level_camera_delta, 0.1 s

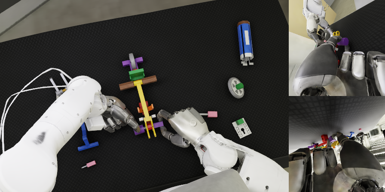R 53 894 143, -56 81 17, 15 31 -94, 11, tips -39 -87 192, -38 -107 194, -20 -77 100, 0 -78 94, 18 -84 82. L -23 896 124, 70 24 -68, -15 97 19, 23, tips -43 80 193, -42 112 193, -22 77 101, -3 78 96, 16 84 85. Camera 940, 0 97 26, 100 0 0

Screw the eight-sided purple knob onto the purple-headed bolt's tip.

R500500500500500500489t500500500i500501500r500500500l500500500 L501500499500499500477r500500500
